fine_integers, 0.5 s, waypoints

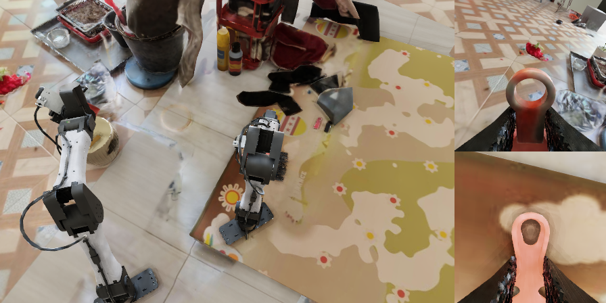R 216 -394 16, 13 13 -98, 70 -71 -1, 28. L 612 172 279, 82 47 -32, 56 -78 28, 30. Camera -185 -43 1027, 42 -24 -88, -50 -87 0
21574,-39399,1631,-28273,-11587,-2600,2819,61216,17227,27871,-22485,-9882,-17483,3048

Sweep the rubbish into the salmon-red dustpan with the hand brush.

21573,-39399,1605,-28280,-11591,-2607,0,60633,17118,30607,-22021,-9732,-18152,0
